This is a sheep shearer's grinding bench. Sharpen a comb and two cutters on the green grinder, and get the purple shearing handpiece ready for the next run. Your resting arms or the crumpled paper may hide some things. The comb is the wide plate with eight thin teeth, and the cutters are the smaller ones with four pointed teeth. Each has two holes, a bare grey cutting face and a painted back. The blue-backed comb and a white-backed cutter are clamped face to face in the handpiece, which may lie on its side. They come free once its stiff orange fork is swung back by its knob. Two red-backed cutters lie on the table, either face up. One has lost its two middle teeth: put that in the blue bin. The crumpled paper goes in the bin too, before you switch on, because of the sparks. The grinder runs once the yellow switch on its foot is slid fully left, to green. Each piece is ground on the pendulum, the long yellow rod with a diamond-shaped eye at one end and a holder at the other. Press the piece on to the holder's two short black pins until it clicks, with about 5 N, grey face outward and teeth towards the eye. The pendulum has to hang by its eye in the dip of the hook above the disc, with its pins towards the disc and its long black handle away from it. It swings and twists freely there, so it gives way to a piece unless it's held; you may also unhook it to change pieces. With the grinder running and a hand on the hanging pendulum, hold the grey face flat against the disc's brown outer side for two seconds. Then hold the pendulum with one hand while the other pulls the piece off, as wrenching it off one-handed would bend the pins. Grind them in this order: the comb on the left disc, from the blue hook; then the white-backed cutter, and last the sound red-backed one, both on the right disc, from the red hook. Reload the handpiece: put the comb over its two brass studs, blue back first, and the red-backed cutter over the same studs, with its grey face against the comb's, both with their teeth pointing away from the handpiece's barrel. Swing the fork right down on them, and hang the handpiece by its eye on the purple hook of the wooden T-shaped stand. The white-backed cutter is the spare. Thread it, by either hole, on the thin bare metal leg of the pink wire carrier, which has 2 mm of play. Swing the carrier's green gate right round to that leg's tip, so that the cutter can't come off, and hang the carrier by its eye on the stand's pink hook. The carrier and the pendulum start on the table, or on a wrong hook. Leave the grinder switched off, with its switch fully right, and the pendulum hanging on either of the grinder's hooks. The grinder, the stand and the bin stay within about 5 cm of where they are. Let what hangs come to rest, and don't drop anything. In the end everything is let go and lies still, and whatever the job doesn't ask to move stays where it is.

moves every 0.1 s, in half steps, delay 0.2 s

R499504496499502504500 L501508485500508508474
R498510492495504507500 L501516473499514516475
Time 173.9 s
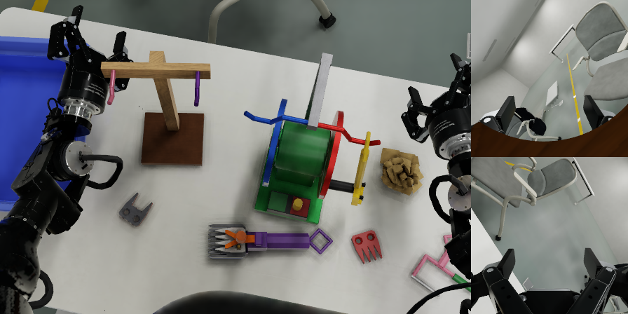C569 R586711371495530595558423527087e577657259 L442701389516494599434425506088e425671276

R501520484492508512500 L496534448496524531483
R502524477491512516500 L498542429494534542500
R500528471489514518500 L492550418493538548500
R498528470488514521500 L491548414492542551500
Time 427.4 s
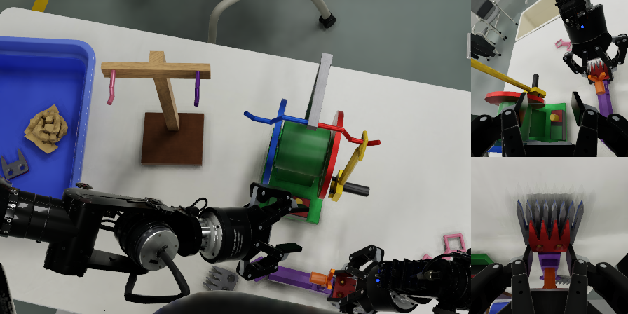C569 R540753284452587514473501404046e597644255 L524708300582554518515449585060e419647293

R502500500500500500516
R502500500500500500516
R502500500500500500515
hold
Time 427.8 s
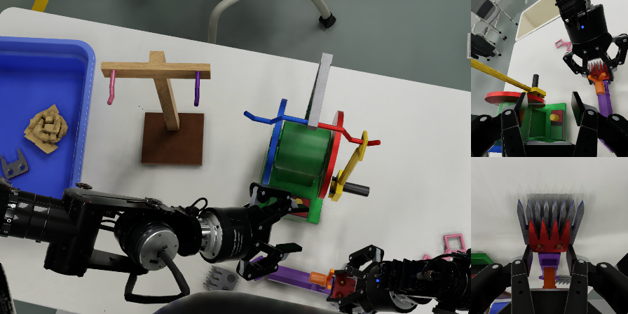C569 R540752284452587514473500404052e597644255 L524708300582554518515449585060e419647293

hold
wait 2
R502492500 L500506498498500502500
R504484499 L497512496495500505500
R508472500 L497522495489500508500
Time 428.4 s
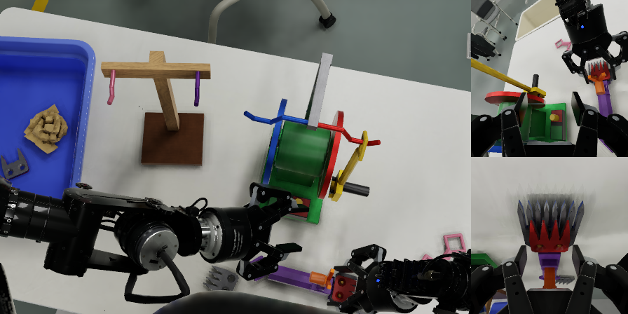C569 R540752284452587514473500404061e597643255 L524708300582554517515449585060e419647293

R511464502 L496528493488500513500
R513460502 L496528493488500513500
R513460502 L498526492488500513500
R509476504 L500516498493500507500
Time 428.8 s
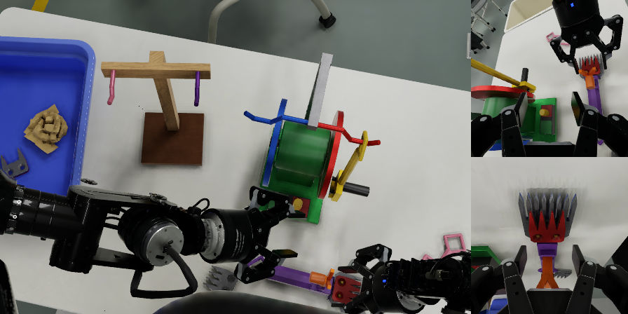C569 R542747283452587513473500404061e600639255 L523713298578561513519457588060e420647294

R505490505 L504502501
hold
hold
R500482500498500498460 L499510496495500503487
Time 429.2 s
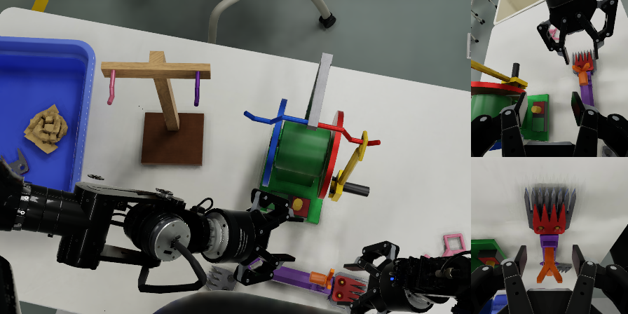C569 R543743283452587514473500404061e603635254 L522716298575565510521462590060e422647295

R502464500497500495460 L496522493490500510487
R493448506496500491460 L494530491486500513491
R483440507496500491470 L496532489485500515500
R466438515498498488482 L494536489483498518500
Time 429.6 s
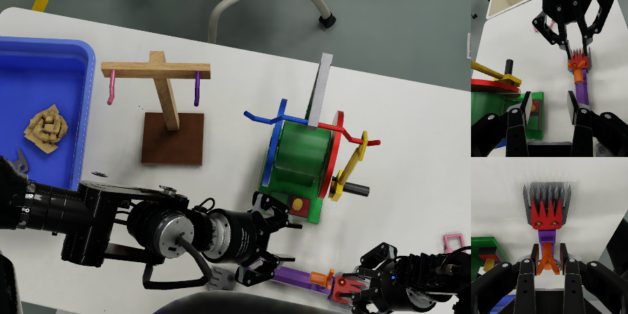C569 R543739282455588511473499404024e603632255 L522719297572569507522468592049e423647295

R457442519499498484500 L495536487483500518500
R439450520501498484500 L493538485483500518500
R430460518498496482500 L493542485481498518500
R435476513499496484500 L495544485483498518500
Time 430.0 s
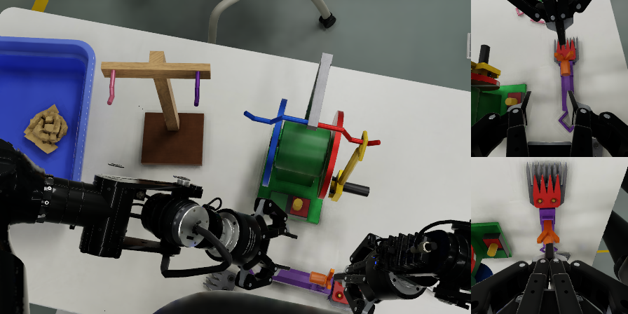C569 R538728285465593509471499404000e601625259 L520726294563578498525483595048e428648297

R442488514502496487500 L497544484485500515500e538502509
R461514510500496490500 L499546484488500513500e540506506
R471528508501498494500 L504548491492500510500
R486538501 L508546490493500506500
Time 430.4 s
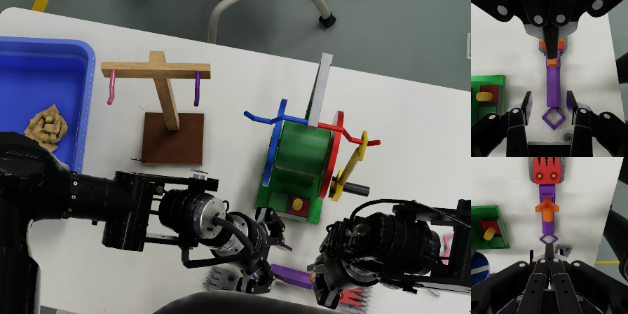C569 R527725287475597508472501404000e591625267 L519735291553584489525497597048e435650298

R493540495 L508546490
R498532498 L506538491
R498524498 L504530491
R498512500 L503516493
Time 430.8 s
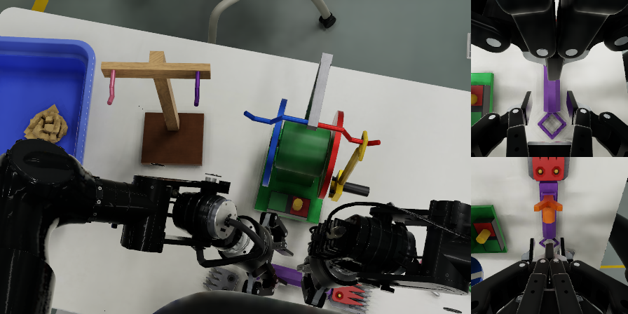C569 R525732288477597508473501404000e586629269 L521743290550585486524501597048e441653297

R498504498e493496506 L501506494
L499502496
R497498505 L498502498
R496498503 L498502498
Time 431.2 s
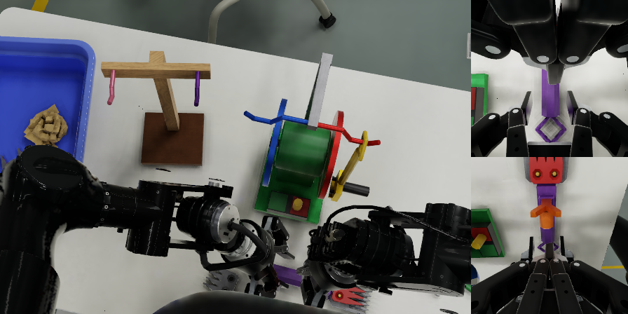C569 R525734287477597507472501404000e585631269 L521746290550585486524502597048e442655296

R496500503
hold
hold
hold
hold
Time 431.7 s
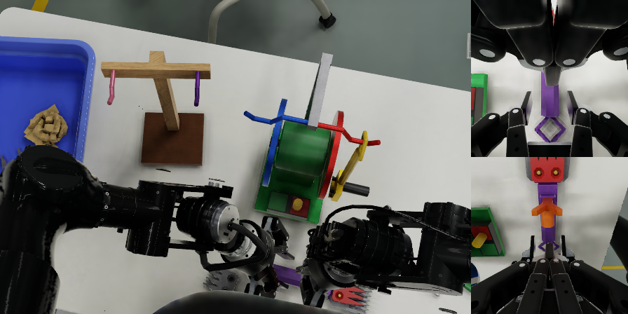C569 R525734288477597508473501404000e585630269 L521746290550585486525502597048e443655296

L504514499
L508526498
L509530494
L509528494
L507524494
L507520494
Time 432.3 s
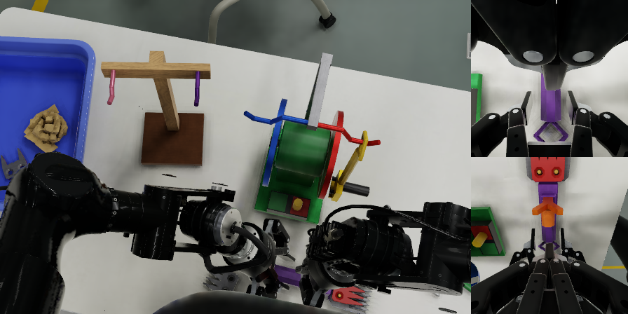C569 R524734288477597508473501404000e585630269 L522751290550585486524502597048e445658295

L507514496
L505510497
L504504497
hold
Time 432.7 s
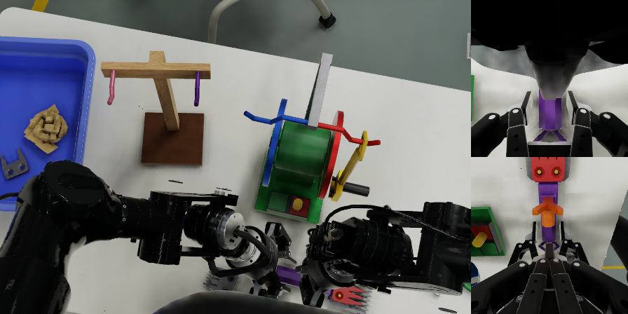C569 R524734288477597508473501404000e585630269 L523754289550585486524502597048e447660293

hold
hold
L502500500500500500460
L502500500500500500460
L500500500500500500465
